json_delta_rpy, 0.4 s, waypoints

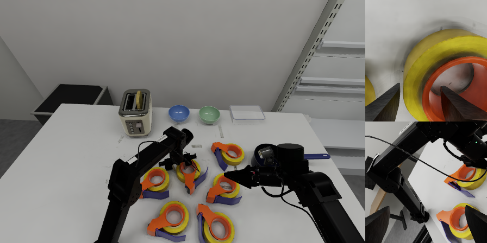R 207 -107 289, 16 94 -29, 49 -34 -81, 86. L 351 56 42, -5 -12 -99, 24 -96 11, 44. Camera -65 38 802, 70 2 -72, 4 -100 2

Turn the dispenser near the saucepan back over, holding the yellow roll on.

{"right": {"position": {"x": 1.8, "y": -3.7, "z": -18.2}, "rotation": {"roll": -3.4, "pitch": -1.1, "yaw": -0.9}, "grip": 1.00}, "left": {"position": {"x": -9.7, "y": 21.6, "z": 48.6}, "rotation": {"roll": 2.1, "pitch": 2.4, "yaw": -0.1}, "grip": 0.60}}
